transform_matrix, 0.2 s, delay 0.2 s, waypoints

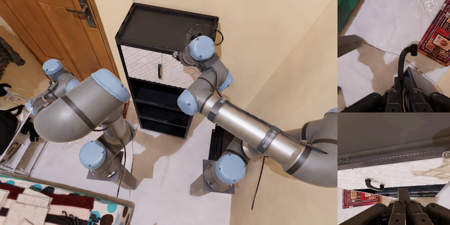R 449 -55 885, 56 16 -81, -14 -95 -29, 0. L 316 501 620, -1 -1 -100, 88 48 -1, 8. Camera -185 -33 1570, 46 2 -89, 9 -100 2
right matrix: 0.819 -0.140 0.556 0.449 -0.273 -0.948 0.165 -0.055 0.504 -0.287 -0.815 0.885; gripper: 0.000
left matrix: -0.481 0.877 -0.006 0.316 0.877 0.481 -0.009 0.501 -0.005 -0.010 -1.000 0.620; gripper: 0.008

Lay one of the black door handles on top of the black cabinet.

right matrix: 0.819 -0.139 0.556 0.449 -0.274 -0.947 0.167 -0.055 0.504 -0.289 -0.814 0.884
left matrix: -0.298 0.955 -0.005 0.370 0.955 0.298 -0.005 0.431 -0.004 -0.006 -1.000 0.694; gripper: 0.000
